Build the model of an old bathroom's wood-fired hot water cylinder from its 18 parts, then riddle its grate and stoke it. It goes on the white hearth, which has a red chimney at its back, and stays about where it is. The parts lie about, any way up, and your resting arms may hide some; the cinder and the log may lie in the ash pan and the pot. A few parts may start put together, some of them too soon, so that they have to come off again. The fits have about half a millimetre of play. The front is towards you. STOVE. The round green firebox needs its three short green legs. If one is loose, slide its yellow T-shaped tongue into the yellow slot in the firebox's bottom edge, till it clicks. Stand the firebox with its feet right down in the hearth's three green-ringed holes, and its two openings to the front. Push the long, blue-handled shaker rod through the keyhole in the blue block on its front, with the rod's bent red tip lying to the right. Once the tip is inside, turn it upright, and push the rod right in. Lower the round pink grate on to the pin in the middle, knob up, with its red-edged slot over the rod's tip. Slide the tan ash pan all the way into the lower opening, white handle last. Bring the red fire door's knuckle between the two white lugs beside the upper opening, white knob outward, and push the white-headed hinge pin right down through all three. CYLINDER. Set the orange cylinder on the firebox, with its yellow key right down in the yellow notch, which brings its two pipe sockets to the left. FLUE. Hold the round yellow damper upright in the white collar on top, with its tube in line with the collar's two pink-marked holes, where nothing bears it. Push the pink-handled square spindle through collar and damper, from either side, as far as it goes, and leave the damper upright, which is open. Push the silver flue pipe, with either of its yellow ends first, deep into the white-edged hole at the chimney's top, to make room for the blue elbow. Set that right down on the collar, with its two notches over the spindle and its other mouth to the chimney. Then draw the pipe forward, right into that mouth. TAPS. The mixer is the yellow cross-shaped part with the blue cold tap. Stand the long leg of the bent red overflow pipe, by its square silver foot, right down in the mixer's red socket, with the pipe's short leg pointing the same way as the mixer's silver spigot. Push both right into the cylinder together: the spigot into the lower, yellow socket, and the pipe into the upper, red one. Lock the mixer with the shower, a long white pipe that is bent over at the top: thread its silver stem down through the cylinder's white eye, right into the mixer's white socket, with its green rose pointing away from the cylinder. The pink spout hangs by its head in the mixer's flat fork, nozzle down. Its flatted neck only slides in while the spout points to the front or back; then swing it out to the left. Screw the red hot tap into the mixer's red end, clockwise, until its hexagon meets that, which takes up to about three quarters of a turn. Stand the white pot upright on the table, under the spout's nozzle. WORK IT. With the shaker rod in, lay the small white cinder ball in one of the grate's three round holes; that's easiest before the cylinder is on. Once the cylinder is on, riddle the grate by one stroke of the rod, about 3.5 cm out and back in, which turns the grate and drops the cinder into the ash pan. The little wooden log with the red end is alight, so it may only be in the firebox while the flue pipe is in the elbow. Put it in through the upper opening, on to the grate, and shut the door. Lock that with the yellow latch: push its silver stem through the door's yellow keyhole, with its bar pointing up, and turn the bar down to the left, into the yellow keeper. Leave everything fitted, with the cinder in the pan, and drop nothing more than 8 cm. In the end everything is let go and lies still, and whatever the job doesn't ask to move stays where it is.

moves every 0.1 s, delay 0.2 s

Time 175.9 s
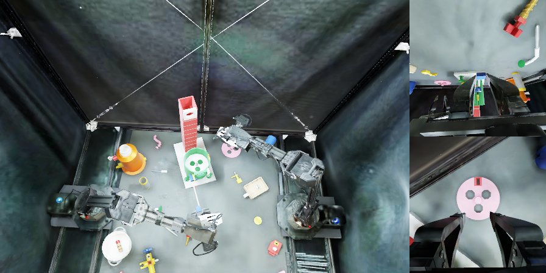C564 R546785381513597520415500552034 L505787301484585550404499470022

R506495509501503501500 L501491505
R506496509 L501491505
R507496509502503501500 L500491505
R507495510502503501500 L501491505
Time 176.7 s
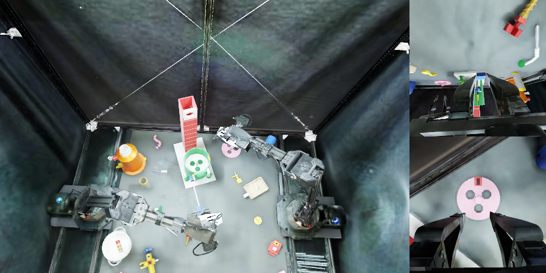C564 R546785381512597520415500552034 L505787301484585550404499470022

R506495509 L501491504
R507495509502503501500 L501491504
R507496509501503501500 L501492504
R507495509 L501494503
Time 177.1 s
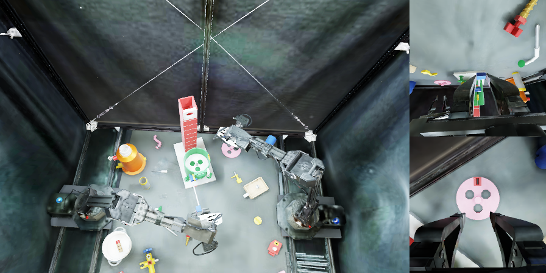C564 R546785381513597520415500552034 L505787301484585549405499470022

R507495509 L500496501
R507495509502503500500
R507495509502503500500
R507495509
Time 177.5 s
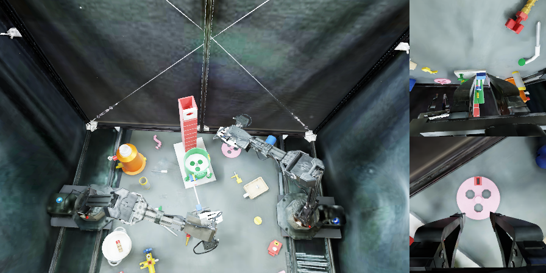C564 R546785381512597520415500553034 L505785302485586549405500469022

R507495509
R507495509
R507495509
R507495509
R507495509 L499499506
R507495509 L497499512
R507495509 L496498512501500500490
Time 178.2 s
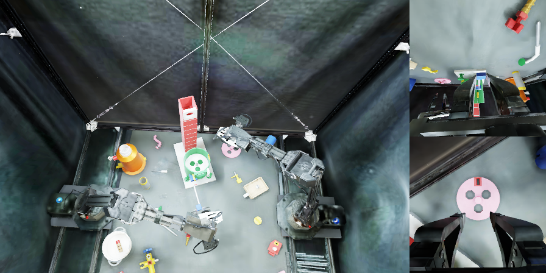C564 R546785381513597520415500552034 L505785302485586549405501469022

R507494509501503501500 L496500511
R507495509501503500500 L497501508
R508495509501503500500 L497502508
R507495509 L497502509
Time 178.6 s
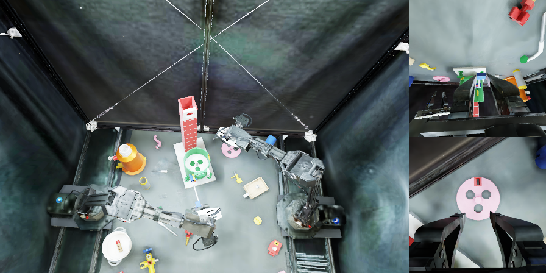C564 R546785381513597520415500553034 L504784305485585550405502469022

R507496510501503501500 L497502510
R506495510502502501500 L497502510
R506495510502503501500 L497501510
R507495510502503501500 L497501509
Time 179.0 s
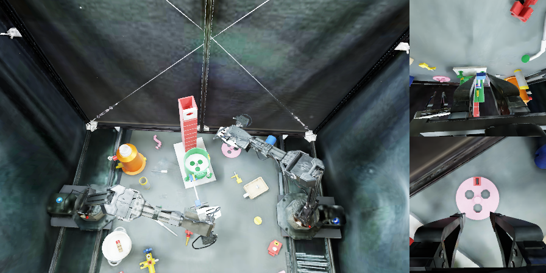C564 R546785381513597520415500553034 L504784307486586550405502469022

R508495509 L497502505
R508495509 L499503502
R508495509 L499503500
R508495510501503500500 L499502501
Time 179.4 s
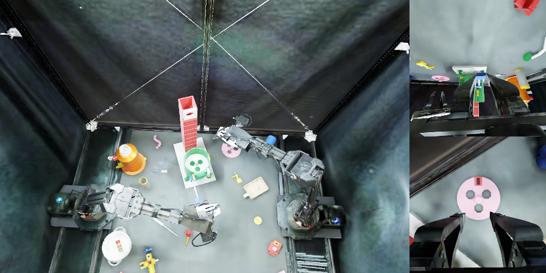C564 R546785381512597520415500552034 L503784309486585550405502469022

R508495509 L499502501
R508495509 L499502500
R507495509501503500500 L499502501
R507495510502503501500 L499503500
R507495510502502501500 L499502500
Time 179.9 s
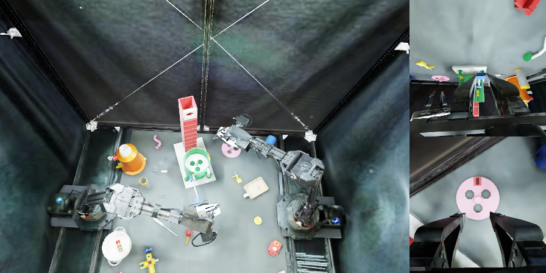C564 R546785381513597520415500553034 L503784309486585550405502469022

R506495510 L500502501
R507495509501503500500 L499502500
R508495508501503500500 L499502500
R507494509502503500500 L499503500
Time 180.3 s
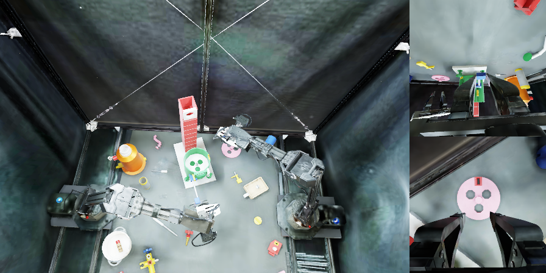C564 R546785381512597520415500552034 L503784309486585550405502469022

R507495510502503501500
R507495510
R507495509501503501500
R508495509501503500500
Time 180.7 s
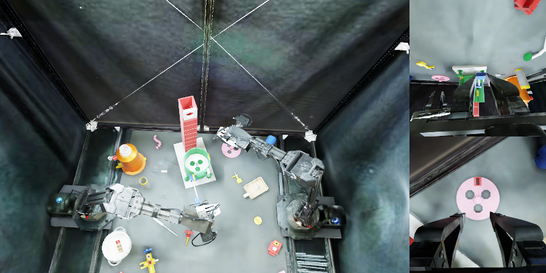C564 R546785381512597520415500552034 L503784309486585550405502469022

R508495509501503500500
R507495509 L498500507500500500509
R507495509 L496498514
R507495510502503501500 L494499517
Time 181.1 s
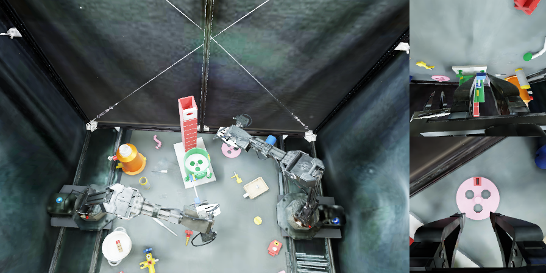C564 R546785381513597520415500553034 L503785309486585550405502470022

R505495508 L494498519
R505495508 L494499518
R505495507 L495499517
R505495507 L495498518
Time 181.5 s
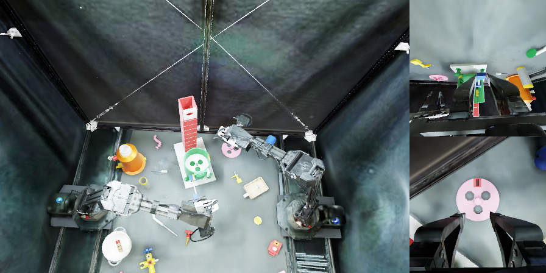C564 R547785381513597520415500553034 L501785314486585550405502470022

R506496507 L494499523
R505495507 L493500528
R506496507 L493501530501497502500
R505495507 L493502531501496502500
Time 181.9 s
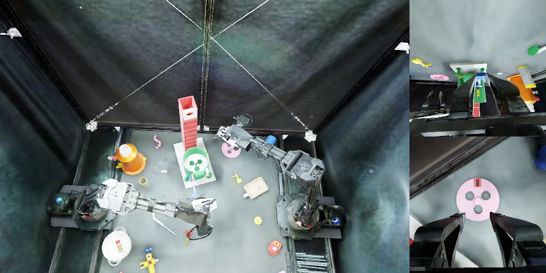C564 R546785381513597520415500553034 L500784315488586549404503473023

R505495507 L493503533502495502500
R505496507 L492502536502495502500
R505496507 L492503538502495502500
R505495507 L491502539503494502500
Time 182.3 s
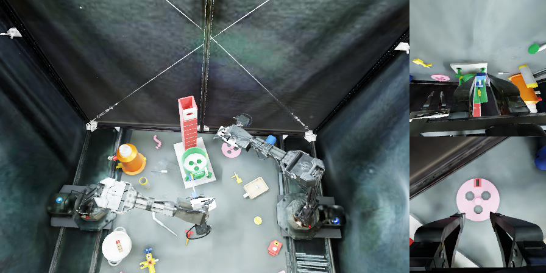C564 R546785381513597520415500553034 L500784316490587549403503475023

R505495507 L493504535503494502509
R505495507 L497504518501496501500
R505496507 L500504501
R505496506 L501504499
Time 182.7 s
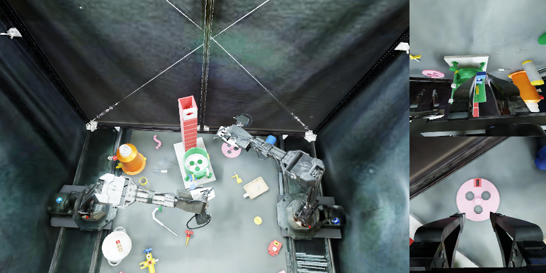C564 R546785381513597520415500553034 L498784326486586550405502469023

R504496506 L501504498
R503495505 L501504499
R503495505 L501503499
R503495505 L501503498
R503495505 L501503499
R502496504 L500504498
R501497502 L501503498
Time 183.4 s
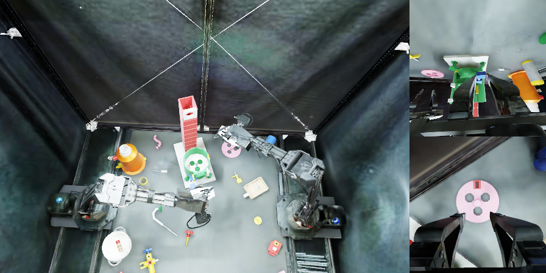C564 R547785382513597521416500554034 L498784326485586550405502469023

R501498501 L501503499
R500498502 L501503499
R500498502 L501504498
R500498501 L501504498
R500498501 L501504499
R500498501 L501504499
R500498501 L501504498
R501498501 L501504498
R500498502 L501503498
L501503499
L501503499
L501502499502500497500
L501501499503500493500
L500500499504500490500
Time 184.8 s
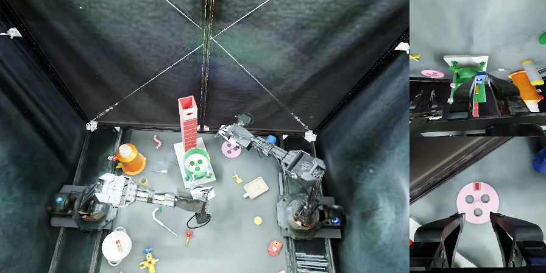C564 R548784383513597521416499554034 L498784326486586550405502469023

L500497498504501489500
L500499497506501485500
L500499498507501482500
L501501497507502480500
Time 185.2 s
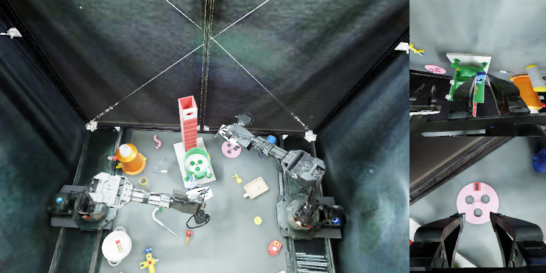C564 R548784383513597521416499555034 L498784327495584554406515468023

L501501497507502480500
L502501497508502480500
L502501497508502480500
L501501497508503480500
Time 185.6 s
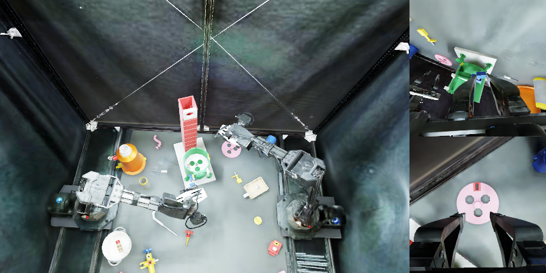C564 R548784383513597521416499555034 L498785327515578560413540470023

L501501497507503480500
L501504497508503481500
L502506497508503482500
L502506498509503482500
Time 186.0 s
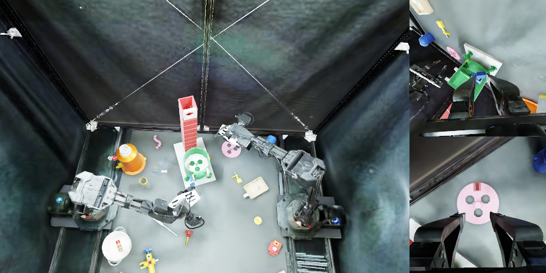C564 R548784383513597521416499555034 L498785327534567566427563474023

L502505498509503482500
L501506497509503482500
L501506497509503482500
L501506497510503482500
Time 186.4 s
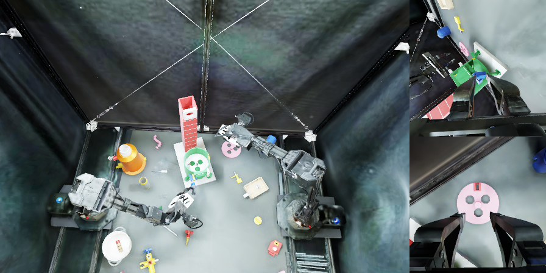C564 R548784383513597521416499555034 L499785327550551571446582479023

L502506497510502482500
L501506497510502482500
L501505497509502482500
L499506501507502489500
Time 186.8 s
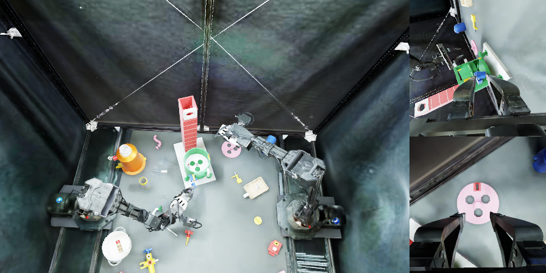C564 R548784383513597521416499555034 L499786327560530574469594487023

L497505506505501495500
L496505508503501498500
L496504510
L495503511501499500500
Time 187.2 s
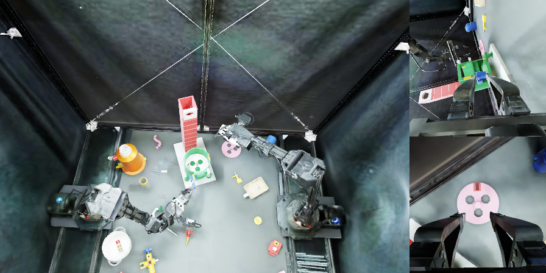C564 R548784383513597521416499555034 L500786328565517575482598493023

L495502511500499499500
L496500510
L497501507
L497502506
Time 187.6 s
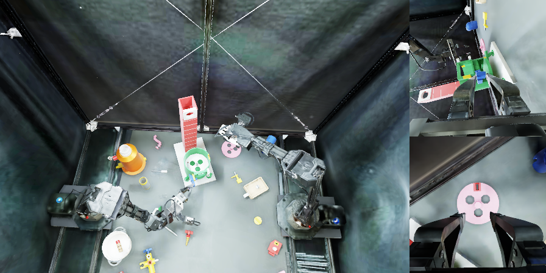C564 R548784383513597521416499555034 L499786330565516574483598494023

L497502506
L497502507
L497502507
L497502506
L497502506
L497502507
L497502507
L497502506
L497502506
L497502507
L497502506
L497502506
L497502506
R501515499 L499500504500499500490
R503530498499500499500 L499498502
R505541496 L500496500500500500479
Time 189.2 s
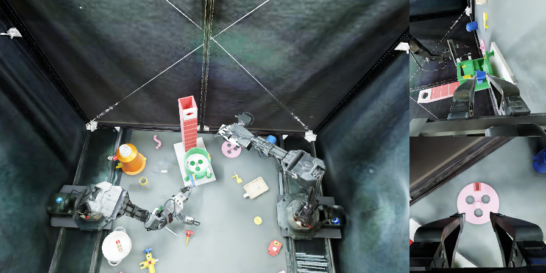C564 R547784383512597522416498555034 L499786330566515574483598494022

R505529497 L500498501500500500513
R504514497499500499500 L500500501500500499514
R504506497 L492498493500500499511
R505506497 L484496484
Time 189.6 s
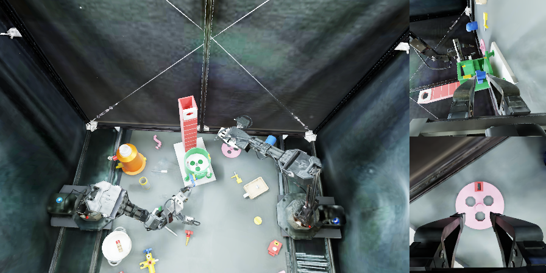C564 R547792384512597522416498555034 L499785330566516574483598494023

R505505497 L487490473498498497500
R505505497 L494486466496497495500
R505505497 L509486475494493492500
R505505497 L521486482491489490500
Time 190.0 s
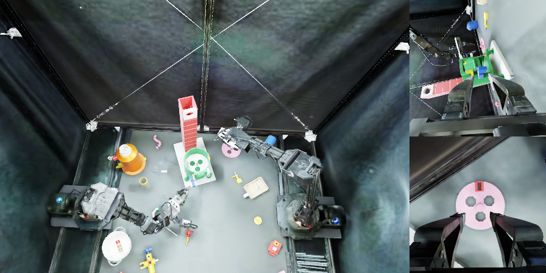C564 R547792384511597522416497554034 L495783325564516575484598492034

R505505497 L527486495489486489500
R504504497 L529488501489485490500
R505505497 L530489507489485490500
R505504498 L529490513488484490500
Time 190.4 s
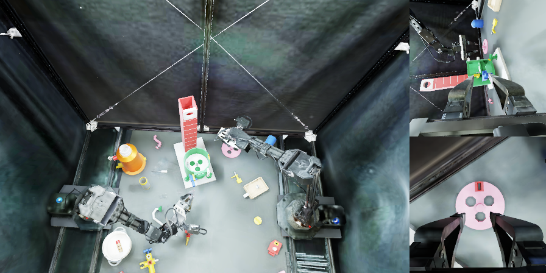C564 R547792384511597522416497554034 L502777319556518581497598480034

R504504497 L530491516488485489500
R504504497 L530492517488485489500
R505504498 L530495520488485490500
R504504497 L529497522487485490500
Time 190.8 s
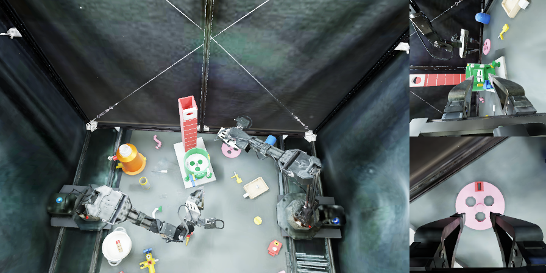C564 R547792384511597522416497554034 L512772323544525586514593466034

R504504497 L529500526487485490500
R504504497 L529503528487486491500
R504504497 L528510530486486492500
R504504497 L526515529487487493500
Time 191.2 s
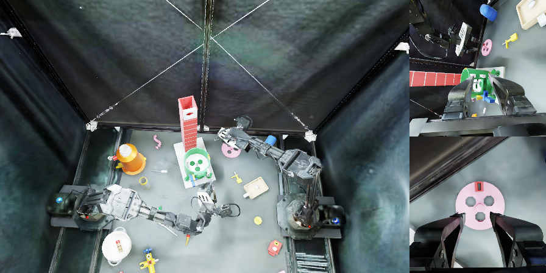C564 R547792384511597522416497554034 L522771330532536588530584455034

R505505497 L519512522491491494500
R504504498 L514514515493494496500
R503503498 L512515510494496498500
R502502499 L510516509494496499500
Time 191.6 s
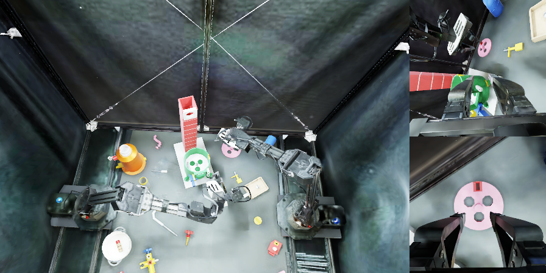C564 R548793383512597522416498555034 L529775339522547586542575449034

R502502499 L509514509495496499500
R502502499 L507510509497497498500
R501502499 L506509507498498499500
R501502499 L506507506498498499500
